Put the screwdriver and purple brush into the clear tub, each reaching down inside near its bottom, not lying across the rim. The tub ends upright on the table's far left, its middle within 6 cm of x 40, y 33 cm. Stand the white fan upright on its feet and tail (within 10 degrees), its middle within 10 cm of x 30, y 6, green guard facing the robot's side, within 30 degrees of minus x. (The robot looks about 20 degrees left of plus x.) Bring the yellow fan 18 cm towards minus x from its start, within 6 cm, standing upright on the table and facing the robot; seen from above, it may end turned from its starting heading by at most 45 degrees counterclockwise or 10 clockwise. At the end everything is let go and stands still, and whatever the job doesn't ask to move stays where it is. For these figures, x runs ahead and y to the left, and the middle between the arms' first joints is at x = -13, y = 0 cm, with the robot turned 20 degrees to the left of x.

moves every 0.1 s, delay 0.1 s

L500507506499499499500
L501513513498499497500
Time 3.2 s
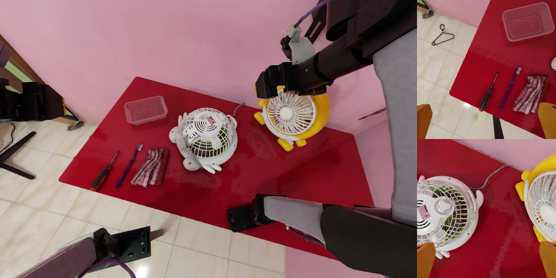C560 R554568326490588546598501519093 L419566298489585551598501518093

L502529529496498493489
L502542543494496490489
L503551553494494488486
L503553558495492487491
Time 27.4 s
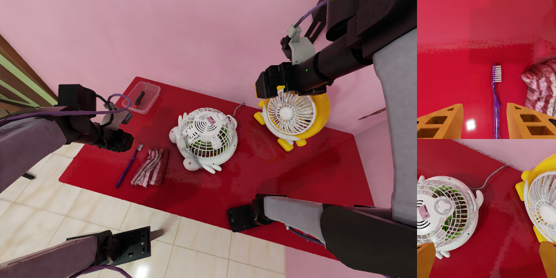C560 R554568326490588546598501519093 L440622312513592538596498472035

L498501442492501503505
L498503462492501502500
L498504475492501501500
L497503484494501501500
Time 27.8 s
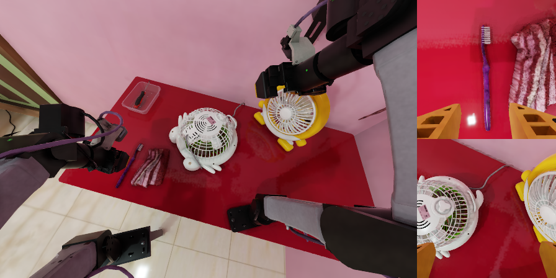C560 R554568326490588546598501519093 L440620295511592537596500472039

L497503487495501501500
L497503488495501501500
L497503488495501501500
L498502489496500501500
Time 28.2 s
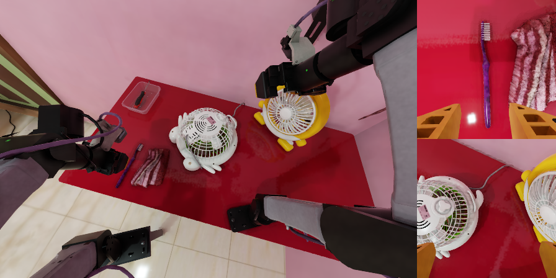C560 R554568326490588546598501519093 L440620294511593536596500471039

L499501492497500501500
L499500495
L499500498
hold
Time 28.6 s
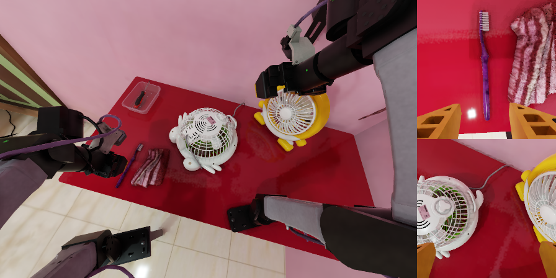C560 R554568326490588546598501519093 L439621292510594532596499471039

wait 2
L501505502
L501511504
L502524508500499500493
L502533515502499500493
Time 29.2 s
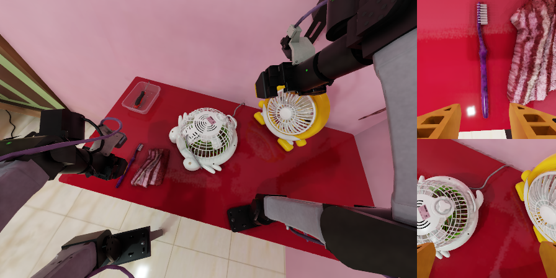C560 R554568326490588546598501519093 L439623290511595530596498471038

L502538521503499500494
L503537525505498500500
L503528528507498501500
L502522529508498501500
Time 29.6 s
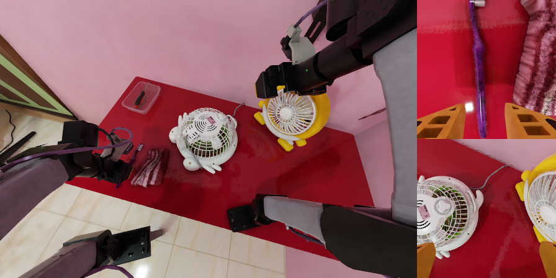C560 R554568326490588546598501519093 L440636290511596525596497471031

L501514526508498501500
L501509522507498500500
L502505517505498500500
L502503514504498500500
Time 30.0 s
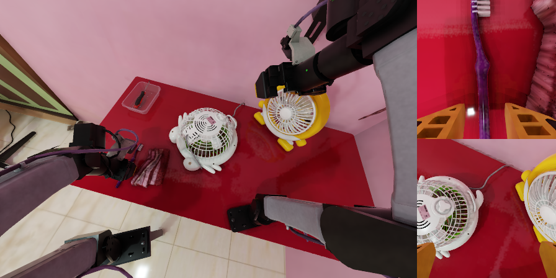C560 R554568326490588546598501519093 L440640293510595528596499471031

L502502511503498499500
L502502510503498499500
L502502509503498499500
L502502509502498499500
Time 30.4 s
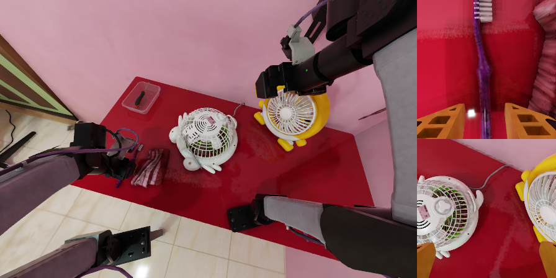C560 R554568326490588546598501519093 L440640295510595530596499471031

L502502508
L502502505
L501499504
L501498503
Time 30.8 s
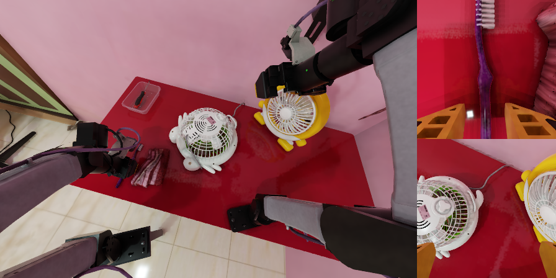C560 R554568326490588546598501519093 L440641296510595531596499473031

L501499502
hold
hold
L500499500500501500469
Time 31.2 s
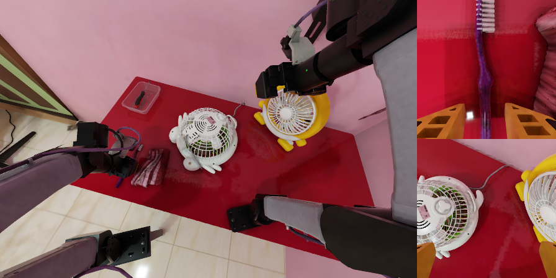C560 R554568326490588546598501519093 L440641296510594532596499473031

L500499501501501500469
L500499500500501500490
L500499500500501500492
L500499500501501500492
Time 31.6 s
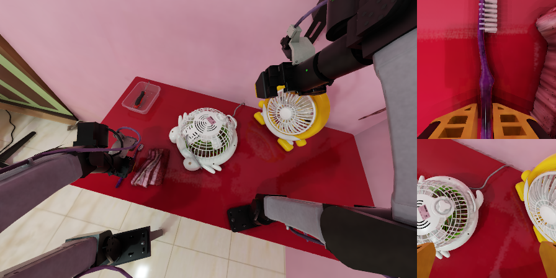C560 R554568326490588546598501519093 L440641297510594532596499473009

L500499501501501500492
L500494504
L500488507
L501474518
L502462527
L503463537500500499492
L504472539498500498492
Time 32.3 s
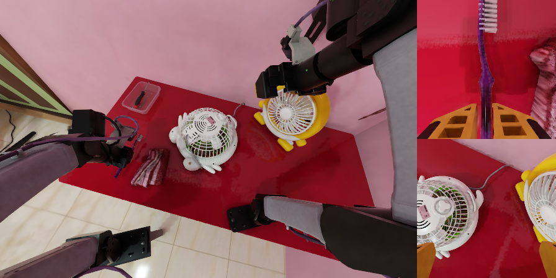C560 R554568326490588546598501519093 L440634303509593536596501472009

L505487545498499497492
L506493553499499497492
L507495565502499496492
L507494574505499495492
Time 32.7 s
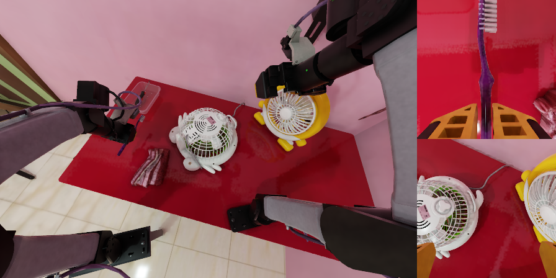C560 R554568326490588546598501519093 L441627321510591539596502471009

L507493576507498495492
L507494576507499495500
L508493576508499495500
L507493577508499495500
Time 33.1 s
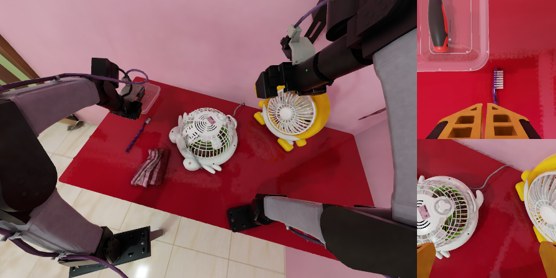C560 R554568326490588546598501519093 L442625349513588546596501471000

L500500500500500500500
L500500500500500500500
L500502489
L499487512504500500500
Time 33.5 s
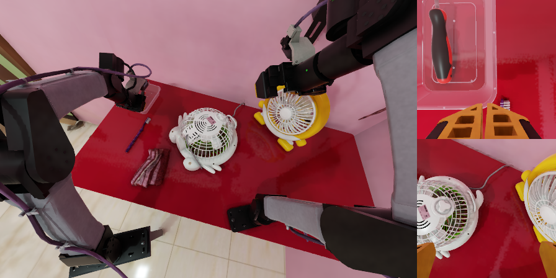C560 R554568326490588546598501519093 L443627357514587547596500471000

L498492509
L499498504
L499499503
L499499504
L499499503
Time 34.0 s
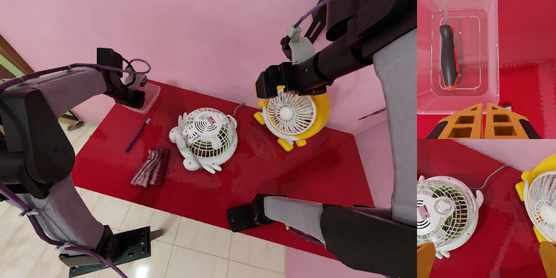C560 R554568326490588546598501519093 L443624359514586550596502471000

L500500502
L500503500
L500503499
L500502499
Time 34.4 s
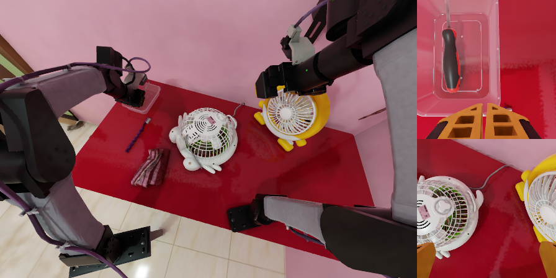C560 R554568326490588546598501519093 L443623360514585550596502471000

hold
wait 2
L499499490499500501514
L498498481497500501508
L494496458494501502516
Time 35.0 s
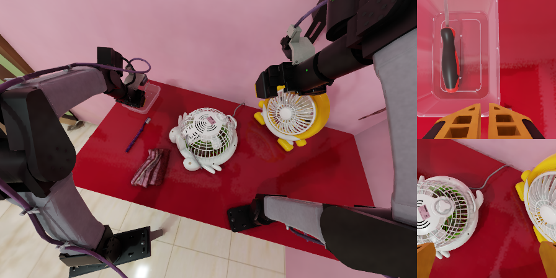C560 R554568326490588546598501519093 L443624360514586550596501470007

L492492437491502503509
L488483420489502504522
L484477417490502504516
L485483430491502504514
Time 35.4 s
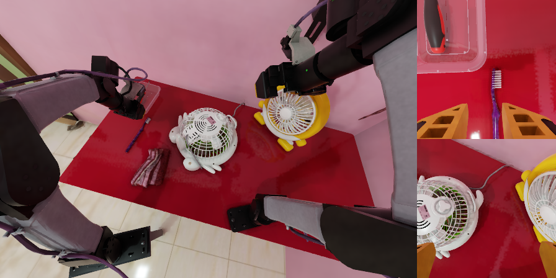C560 R554568326490588546598501519093 L442624343514590541595500469030

L489492442491502504506
L494500462493502503500
L496503473494501502500
L495501480496500502500
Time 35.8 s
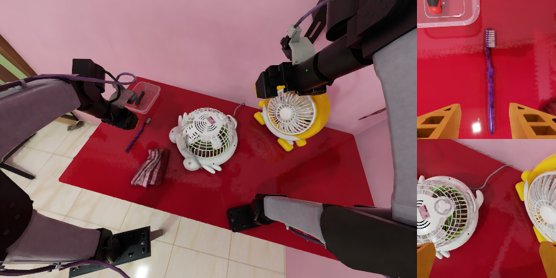C560 R554568326490588546598501519093 L439620331513592537594500467039

L495498484497500502500
L495498485498499502500
L496498485498499502500
L496498488
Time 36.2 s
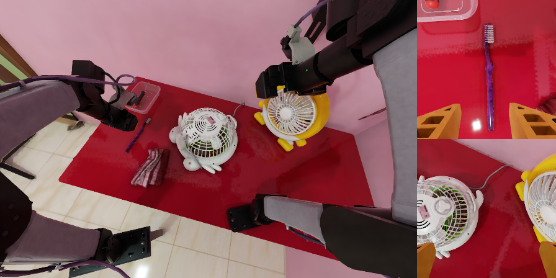C560 R554568326490588546598501519093 L439621329513593535594499467039

L497498492
L497500496
L498501498
hold
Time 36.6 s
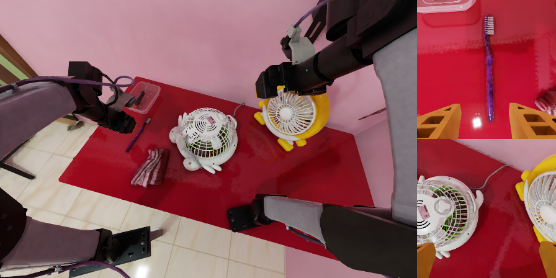C560 R554568326490588546598501519093 L438620327512593534594500467039

hold
hold
L502506501
L503512502
L506526505498500500493
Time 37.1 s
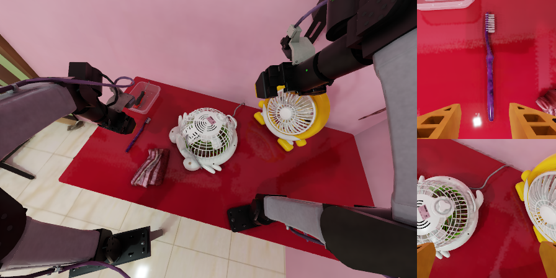C560 R554568326490588546598501519093 L438621326511594533595500467039

L508537511499500500493
L508543518501500500494
L509548520
L508541522
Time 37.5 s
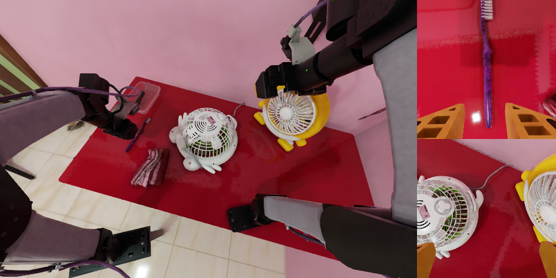C560 R554568326490588546598501519093 L438628325511595530594499467032

L507533524504498500500
L505524522504498500500
L505519518503498499500
L505514513502498499500
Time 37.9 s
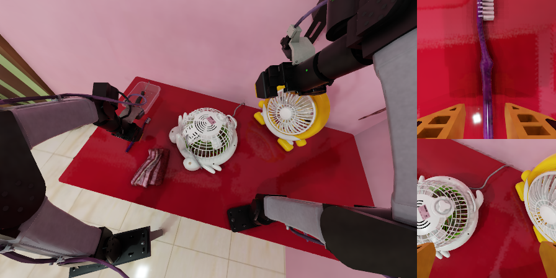C560 R554568326490588546598501519093 L439638328511595529594500466031

L505512511
L505511510
L505511509
L506511508
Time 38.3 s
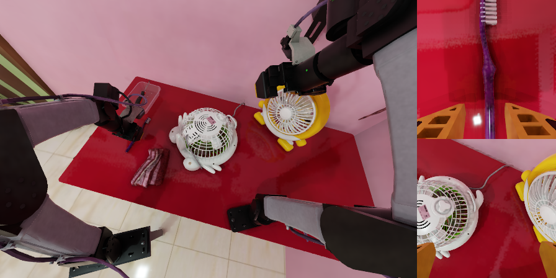C560 R554568326490588546598501519093 L439639329511595531594500467031

L506511508
L505509507
L502504505
L500500504
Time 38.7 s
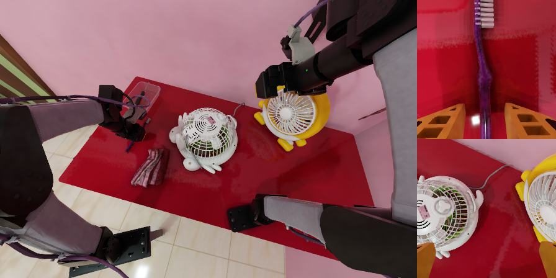C560 R554568326490588546598501519093 L441642330511595530595499468031

L500499503
hold
hold
hold
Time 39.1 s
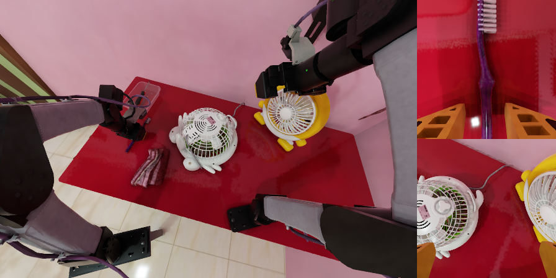C560 R554568326490588546598501519093 L441642331511594531595499468031

hold
L500499500500501500469
L500499500500501500469
L500499500500501500490
L500500500500500500492
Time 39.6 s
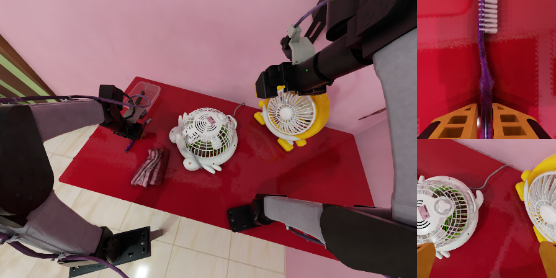C560 R554568326490588546598501519093 L441642331511594531595499468009

L500500500500500500492
L500499500500500500492
L499493499
L499487498
L499469497
L498452496
L499444506503500500492
L500444513505500499492
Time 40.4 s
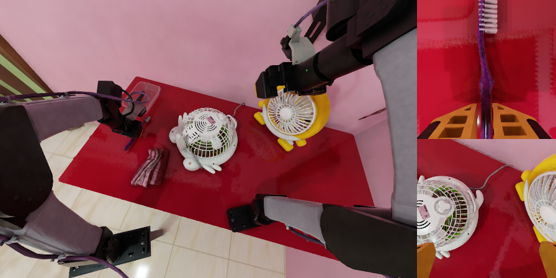C560 R554568326490588546598501519093 L441637332511594531595499468009

L503459531506500498492
L505473544507499497492
L508488554507499496492
L511500557505499494492
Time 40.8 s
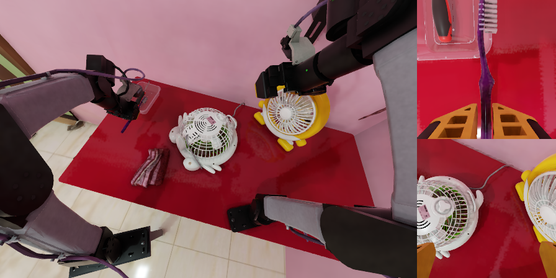C560 R554568326490588546598501519093 L440623345510590541595503469009

L512501559506499493492
L511494563509499493492
L511490565511499493492
L512490566511499493492
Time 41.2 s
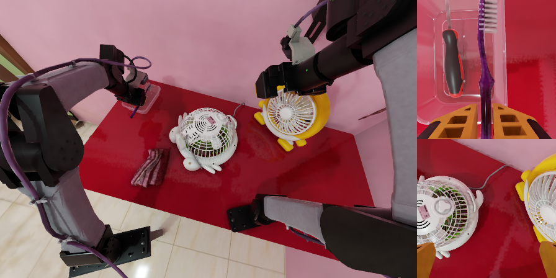C560 R554568326490588546598501519093 L442625365513587547595503470009

L511493552509499494492
L510496535505499495492
L508498514501500495492
L506497506500500496492
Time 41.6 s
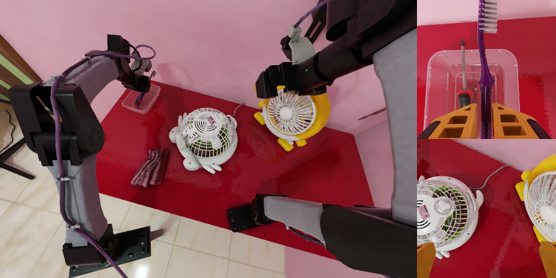C560 R554568326490588546598501519093 L443624382514581556596503471009

L505498499499500496492
L505499498499500497492
L505499498499500497492
L505499498499500497492
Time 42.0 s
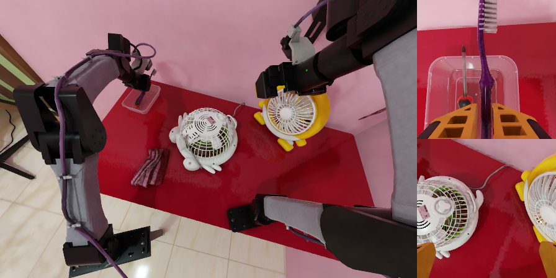C560 R554568326490588546598501519093 L444623383515581557596503471009

L504499498499500497492
L503499499
L502499500
L501498500
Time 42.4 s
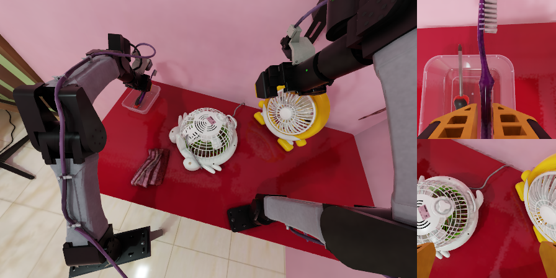C560 R554568326490588546598501519093 L444624383517581556596500471009

L501498501
L500498501
L500498501
hold
hold
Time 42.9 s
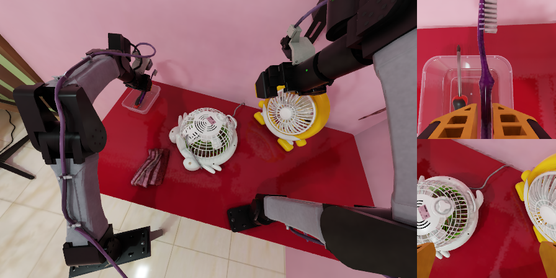C560 R554568326490588546598501519093 L445623383517581556596499471009

hold
L499504500
L499507500
L499516500
L499524500
L499531500
L499531502
L498524504
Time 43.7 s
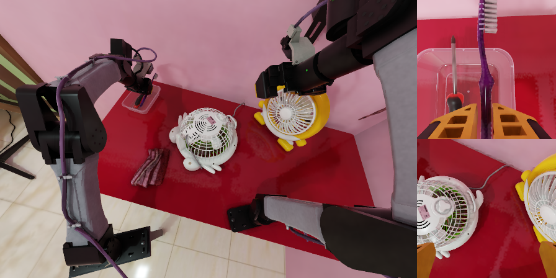C560 R554568326490588546598501519093 L445628382517582554596499471009

L498519505
L498514504
L498511504
L499511502
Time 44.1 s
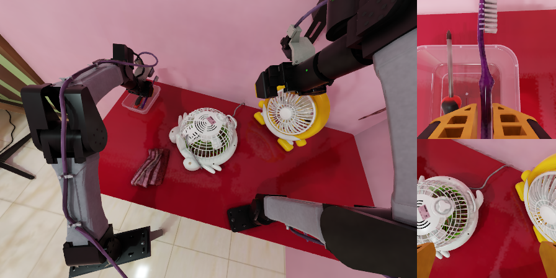C560 R554568326490588546598501519093 L445631382517582555596499471009

L499511501
L499511501
L499511501
L499509501
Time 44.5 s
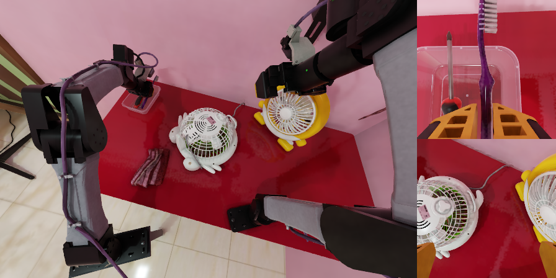C560 R554568326490588546598501519093 L445632383517581556596499471009

L499506501
L499503501
hold
hold
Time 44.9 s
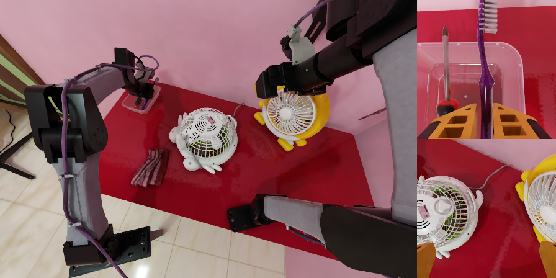C560 R554568326490588546598501519093 L445634383517581556596499471009

hold
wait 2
R499507502499498501489 L499500499499501500514
R498513505497496501489 L499500499499501500509
R494531511494491503467 L500494496499501500507
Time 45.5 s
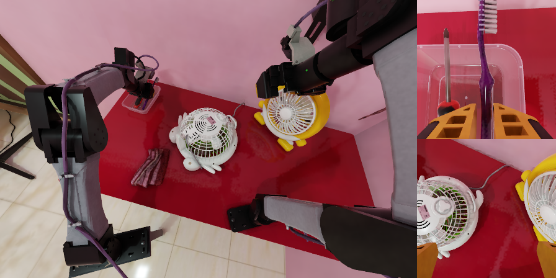C560 R554568326491588546598500519086 L445634383517581556596500471015

R491546518491487504472 L501488494
R487562526488482507467 L500475488
R484568531488479508481 L500464482
R483564531490479509489 L497452470500499500500
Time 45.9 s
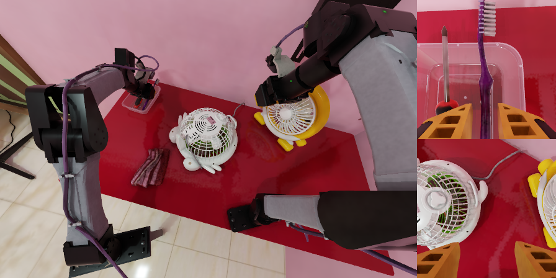C560 R553580329486593535596505527047 L445634383518581556596499471018

R483558528492479509500 L494440461502498500500
R486541521496483508500 L487436452506496500511
R488530515498486507500 L480439448508494500511
R491516508500491506500 L472446444510491500516
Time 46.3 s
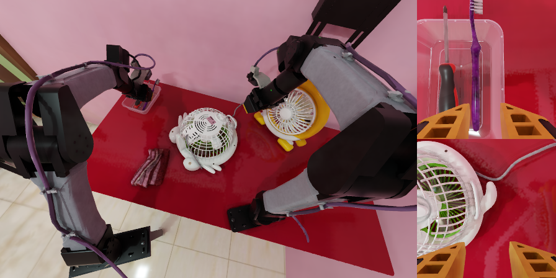C560 R550600338476595518590515542037 L445627372518583554596498471023

R493509503500494505500 L468449446512490500510
R494506500499496504500 L469450446513489500515
R495506498498497504500 L470448447514489500510
R495506498498498504500 L473450449514489499513
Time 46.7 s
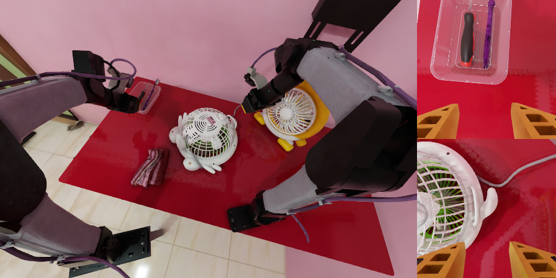C560 R549603340473595518587516548037 L435617348512581558598499481045

R495506498498498504500 L474453451514490499509
R496506498498499503500 L480461461512492499508
R498504498498499502500 L485468470510494500500
R499502499 L493476484507497500500
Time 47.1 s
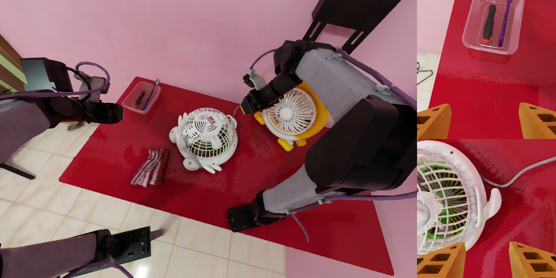C560 R548604340470594516585519549037 L427607332506575566600500491058

L497483492505498500500
L499486496504499500500
L499486496504499500500
L499486496504499500500
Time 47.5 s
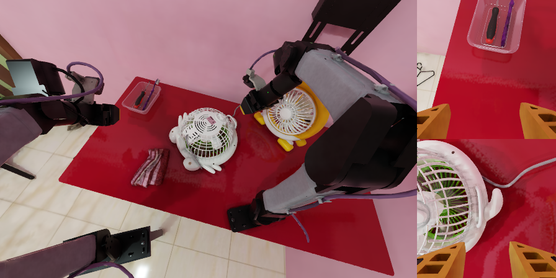C560 R548604340469594516585520549037 L426605330505574567600500492059

L498486496504499500500
L498487497504499500500
L499491498
L500496499
